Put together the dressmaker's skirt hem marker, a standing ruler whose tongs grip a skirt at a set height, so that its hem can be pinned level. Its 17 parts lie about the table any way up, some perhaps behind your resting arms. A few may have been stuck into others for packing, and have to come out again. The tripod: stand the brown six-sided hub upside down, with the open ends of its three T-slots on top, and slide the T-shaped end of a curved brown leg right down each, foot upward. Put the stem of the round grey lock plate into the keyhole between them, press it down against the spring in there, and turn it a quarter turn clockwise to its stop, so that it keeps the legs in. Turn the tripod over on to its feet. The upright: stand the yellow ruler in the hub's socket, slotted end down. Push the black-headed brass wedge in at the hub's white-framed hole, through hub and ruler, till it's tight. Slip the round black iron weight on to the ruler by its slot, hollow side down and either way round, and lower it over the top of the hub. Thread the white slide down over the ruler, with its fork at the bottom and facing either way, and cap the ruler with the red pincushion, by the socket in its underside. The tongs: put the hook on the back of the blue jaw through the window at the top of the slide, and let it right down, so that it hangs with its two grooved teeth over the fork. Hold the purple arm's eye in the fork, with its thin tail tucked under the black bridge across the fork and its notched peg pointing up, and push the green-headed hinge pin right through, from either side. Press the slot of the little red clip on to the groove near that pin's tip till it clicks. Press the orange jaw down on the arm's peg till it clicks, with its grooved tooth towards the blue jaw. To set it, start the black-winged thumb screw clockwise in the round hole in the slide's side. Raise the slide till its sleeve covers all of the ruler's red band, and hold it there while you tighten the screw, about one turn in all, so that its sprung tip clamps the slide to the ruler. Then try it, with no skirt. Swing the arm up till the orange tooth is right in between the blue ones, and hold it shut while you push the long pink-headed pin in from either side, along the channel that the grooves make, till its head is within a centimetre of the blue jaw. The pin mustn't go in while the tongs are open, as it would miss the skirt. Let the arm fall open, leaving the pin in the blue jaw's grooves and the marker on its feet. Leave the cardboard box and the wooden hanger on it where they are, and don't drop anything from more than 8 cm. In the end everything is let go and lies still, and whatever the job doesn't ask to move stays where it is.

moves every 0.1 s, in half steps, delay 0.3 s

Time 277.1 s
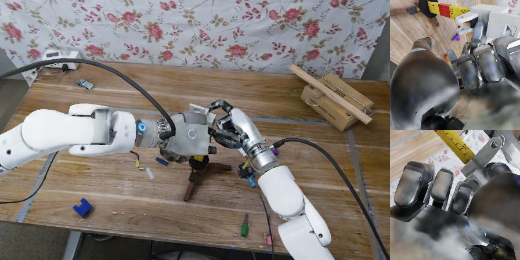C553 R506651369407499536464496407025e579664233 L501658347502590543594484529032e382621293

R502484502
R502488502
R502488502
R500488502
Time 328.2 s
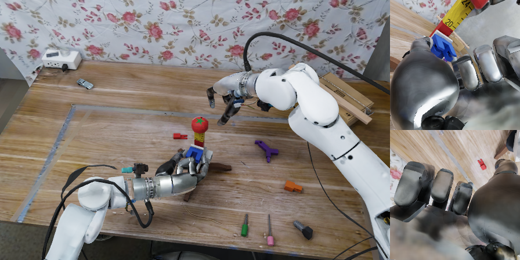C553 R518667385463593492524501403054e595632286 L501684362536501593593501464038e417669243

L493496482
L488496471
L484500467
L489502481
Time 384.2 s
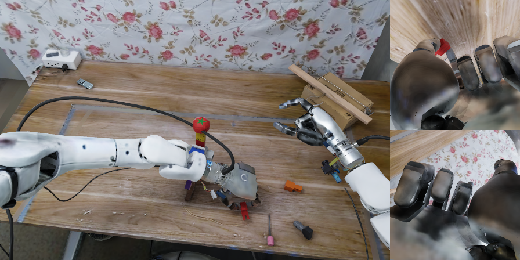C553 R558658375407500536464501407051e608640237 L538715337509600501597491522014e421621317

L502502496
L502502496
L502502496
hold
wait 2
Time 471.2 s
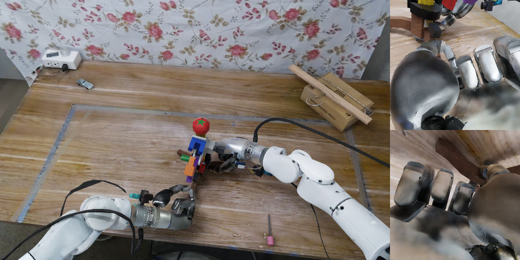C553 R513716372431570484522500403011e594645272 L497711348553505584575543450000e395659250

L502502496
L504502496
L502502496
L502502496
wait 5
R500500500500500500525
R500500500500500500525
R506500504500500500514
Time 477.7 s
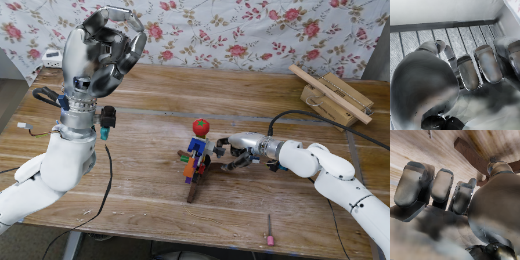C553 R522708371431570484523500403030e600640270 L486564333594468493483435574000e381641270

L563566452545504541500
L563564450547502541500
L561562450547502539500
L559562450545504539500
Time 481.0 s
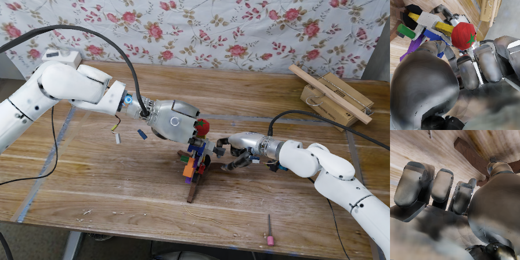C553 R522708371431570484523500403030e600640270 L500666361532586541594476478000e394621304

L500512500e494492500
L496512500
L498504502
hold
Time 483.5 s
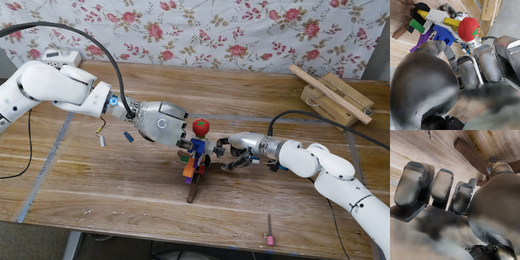C553 R522708371431570484523500403030e600640270 L493661357531586541595476478000e386615300

L504494498
L502496500
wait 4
L544502463504498504514
L588506428509494509511
L610520397511498509516
L610534395511498509511
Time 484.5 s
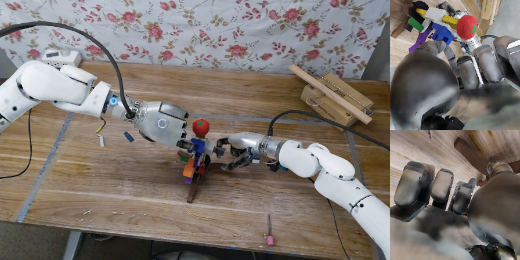C553 R522708371431570484523500403030e600640270 L495661356529585543595478480003e387617301

L604556397509498509514
L604570397507500510511
L596586402504500508511
L592594404504500506508
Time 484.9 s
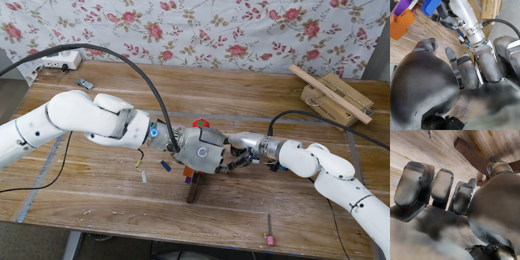C553 R522708371431570484523500403030e600640270 L514665342521583552598486483021e392623301

L584606408503500508506
L580612409503500508500
L573608419502500506500
L565602422500500506500
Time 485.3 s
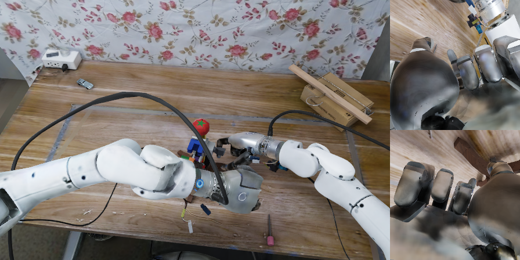C553 R522708371431570484523500403030e600640270 L533683326513580559599494487035e407639300

L552590437
L544580443498500504500
L539572451500498504500
L539570451500500504500
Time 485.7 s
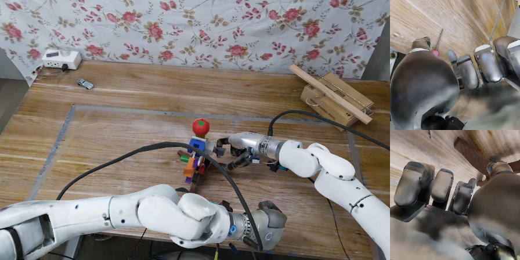C553 R522708371431570484523500403030e600640270 L545703315509578562599498488036e419650295

L524544464
L509518477
L503502492
L502502494
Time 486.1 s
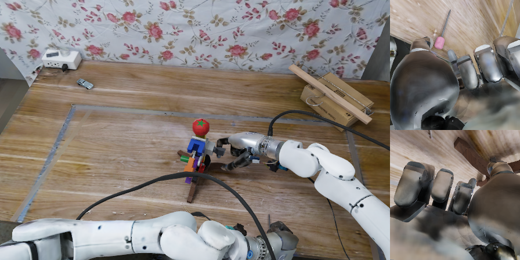C553 R522708371431570484523500403030e600640270 L551714310506577563599500490036e426656290

L502502494
L500502494
L500502496
hold
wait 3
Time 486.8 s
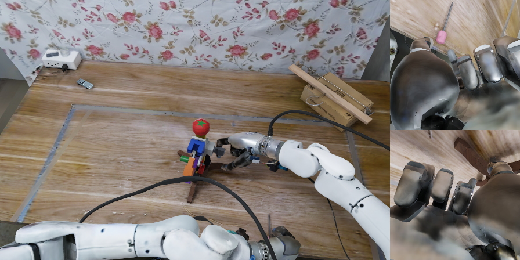C553 R522708371431570484523500403030e600640270 L552715308507578563599500489036e427656290

hold
L509512513
L520522527
L516524529
L510520525
L505520520502502500493
L503518518502502502493
L503512510500500500492
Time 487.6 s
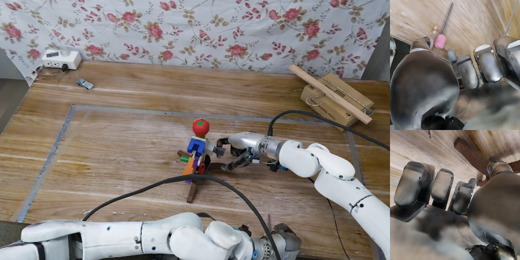C553 R522708371431570484523500403030e600640270 L554719312507578562599500489036e430656290

L504506504500500500494
L502504500500500500474
L502502500500500500477
L502500500500500500491
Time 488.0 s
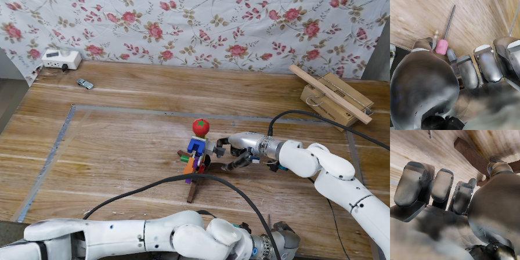C553 R522708371431570484523500403030e600640270 L555722314507578563599501488027e431656291

L500500500500500500491
L500500500500500500491
L500474500
L500450502
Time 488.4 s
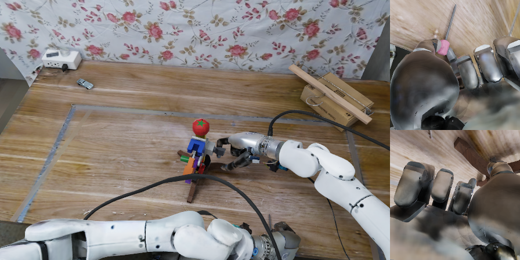C553 R522708371431570484523500403030e600640270 L555723314507578562599501488013e431656291

L502432506
L501430512
L501456510
L503480510
L498496506
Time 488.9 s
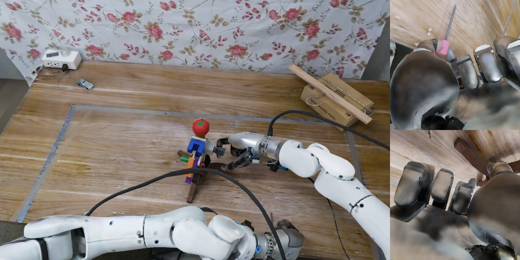C553 R522708371431570484523500403030e600640270 L555714312506578562599501488013e431655292

L498496506
L500496506
L500496506
L500498504
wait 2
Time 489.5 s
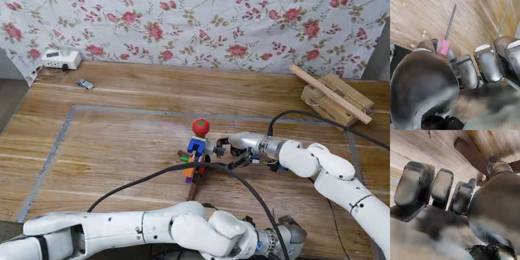C553 R522708371431570484523500403030e600640270 L555710313507578562599501488013e431654293

L469454512481492485491
L439408524462486470491
L419386547458478465491
L411390552458478467491
L413394548456478467491
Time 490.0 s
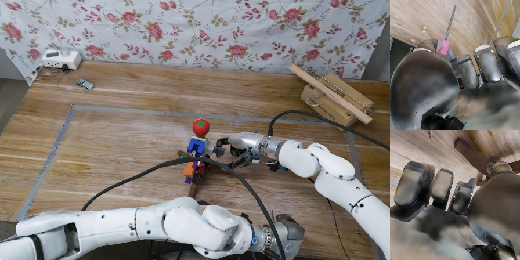C553 R522708371431570484523500403030e600640270 L553704312512584554599493490013e425653293

L413398550458476467491
L415404547458476467491
L417410543458476469491
L419414543458476469491
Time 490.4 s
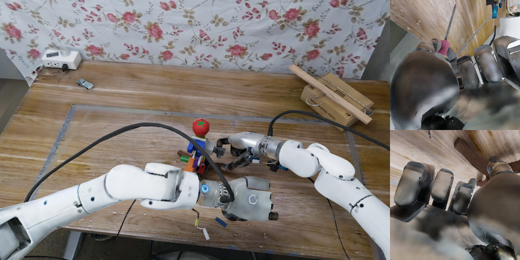C553 R522708371431570484523500403030e600640270 L538680319529592526594467510013e404647290

L418414541458476469491
L420422539456474471491
L422428539456474471491
L428436535456474471491
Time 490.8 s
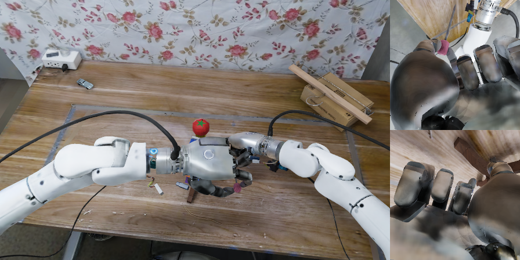C553 R522708371431570484523500403030e600640270 L522656327553585500578451540013e387639281

L430444534456474471491
L434452530456474473491
L436456528454474473491
L440464526454476473491e472476444
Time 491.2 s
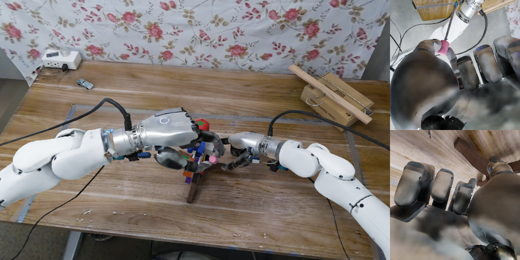C553 R522708371431570484523500403030e600640270 L510640333571570487559452565013e377633273

L444472528454476473491e480484443
L448480527452474473491
L451486525452476473491
L455498523452476475491e494510444
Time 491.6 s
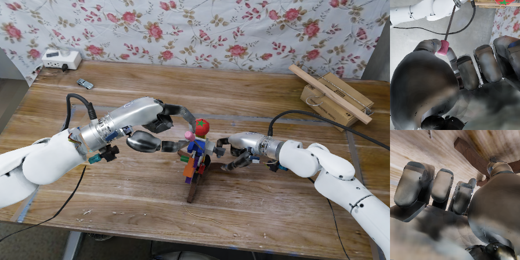C553 R522708371431570484523500403030e600640270 L498628340587546482536466587013e371626263

L459506523452476475491e504530440
L461508522450476469491
L464518526450478471491
L470532526450480473491
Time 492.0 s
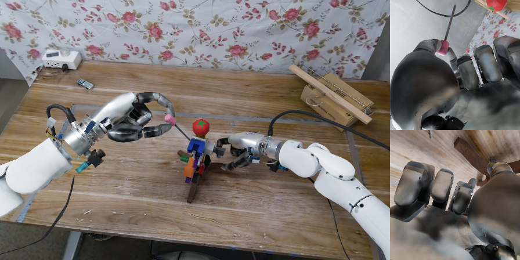C553 R522708371431570484523500403030e600640270 L488624347597522487515493599013e368624254

L474538528450480473491e514536469
L478552527450480471491e520544475
L480556529450482469491
L486574529450484471491
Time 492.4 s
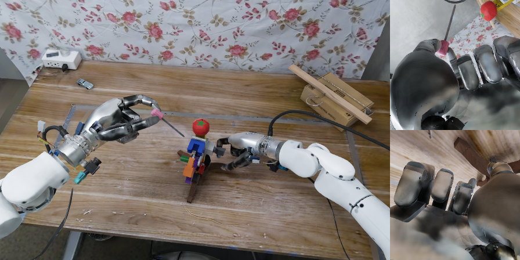C553 R522708371431570484523500403030e600640270 L480629354600497501500532595013e370630245

L488582533452486473491
L492590531454490473491
L494592530456492473491
L496588528462494476491
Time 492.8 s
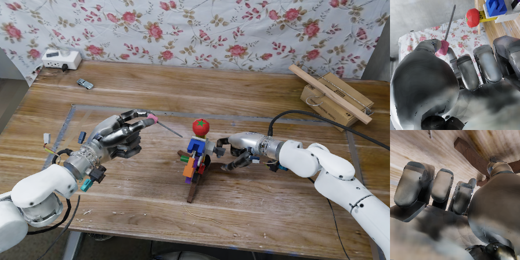C553 R522708371431570484523500403030e600640270 L476640360597480515499560580013e373637243

L498582526469494480491
L500580524471496482491
L501580522471498482491
L501548514481498489491
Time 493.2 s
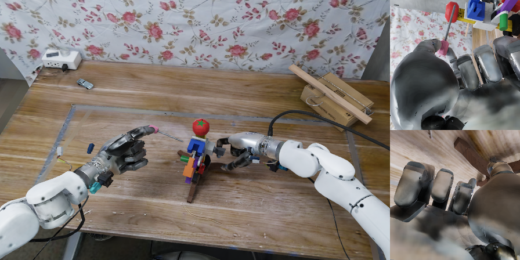C553 R522708371431570484523500403030e600640270 L475658366591470528508580560013e378644244

L502516506494500496491
L504502500
L504506498
L504506496
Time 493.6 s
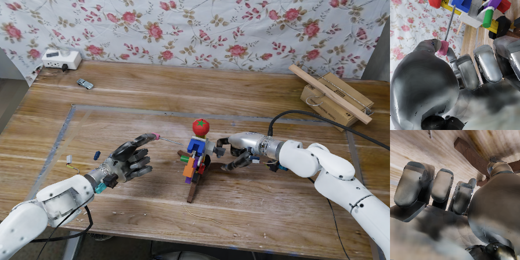C553 R522708371431570484523500403030e600640270 L474669369587466535515587547013e382649246

L504506496
L502504498
L502502498
hold
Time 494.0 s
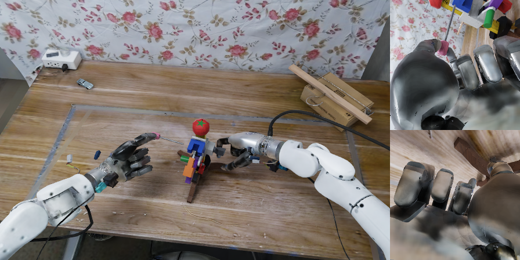C553 R522708371431570484523500403030e600640270 L474669370587466534516587547013e382649246

hold
R511486487497506516500
R525472476494512534500
R542478469491518541500
R544482465489520541500
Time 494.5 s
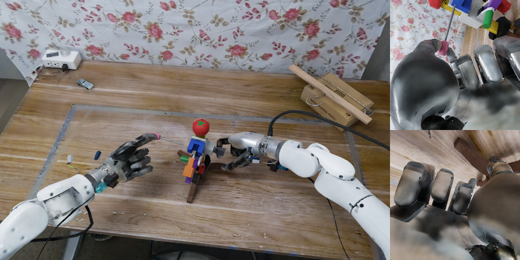C553 R522707371429568484522500402030e600640269 L474670369587466534516587547013e382649246

R538480460485520543500
R535478456483522545500
R529482456481526543500
R523484452479526543500
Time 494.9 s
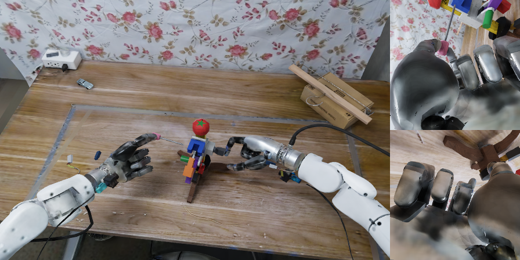C553 R528697366408538492508499400030e604641259 L474670369587466534516587547013e382649246

R511484449477524542505
R503486450474526540505
R491488450472526540500
R483492449468524540500
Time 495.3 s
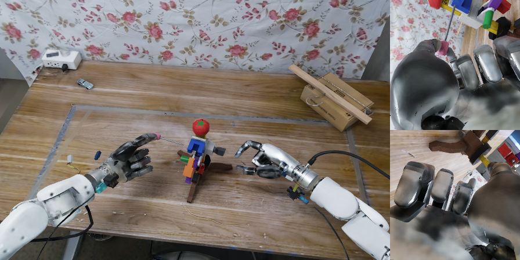C553 R533691360401510506493487401031e606641249 L475670369587466534516587547013e382649246

R473494452466524538500
R463494452466524534500
R451494451464524534500
R443496452462524534500
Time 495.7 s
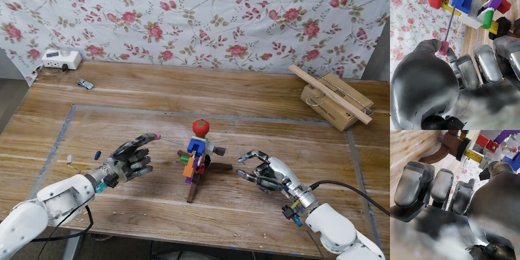C553 R533686354405484526481465408033e609640238 L475670369587466534516587547013e382649246

R433498454460522533500
R427496457458520533500
R423494459458518531500
R421496459460516529500
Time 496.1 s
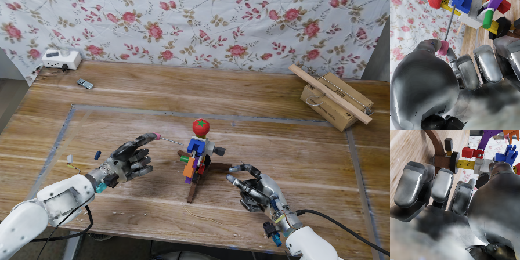C553 R525685347418472550476438426033e609638230 L475670369587466534516587547013e382649246

R448494473477508517500
R475494488494500506500
hold
hold
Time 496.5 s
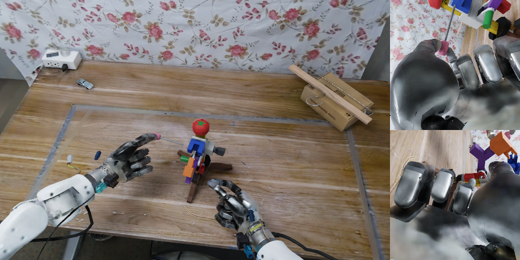C553 R512685341432474568482416449033e607641226 L475670369587466534516587547013e382649246

hold
R478510501
R456518507
R447520511
R449516513
R461506517
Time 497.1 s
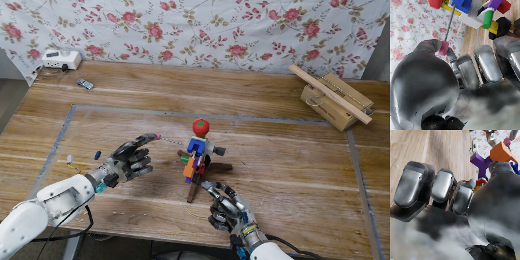C553 R508686340432474568483415450034e604644226 L475670369587466534516587547013e382649246

R469498520
R479492521502502500494
R481492521502502500494
R489494515500500500489
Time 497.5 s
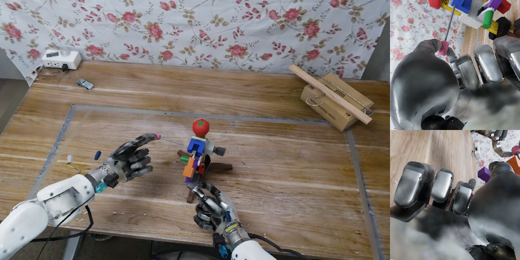C553 R499689342432474568483415450034e597652227 L475670369587466534516587547013e382649246

R495494512500500500491
R501490508488500505500
R500484506475500510500
R503472508473500510500
